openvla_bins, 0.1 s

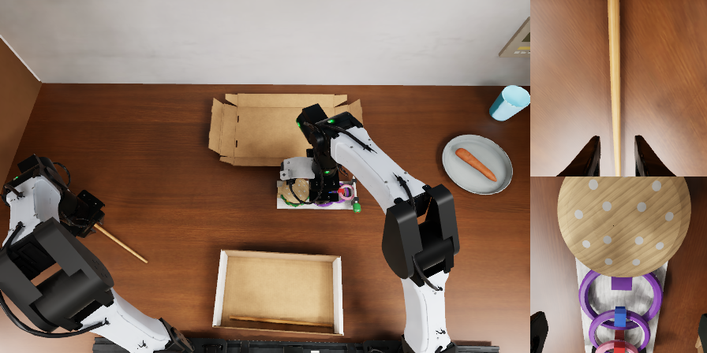R 137 20 869, 1 43 90, 0 -90 43, 94. L -414 119 837, 2 42 91, 55 -76 34, 22. Camera 868, -1 -42 -91

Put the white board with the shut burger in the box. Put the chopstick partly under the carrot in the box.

127 129 132 129 128 128 255 130 133 134 128 128 128 63
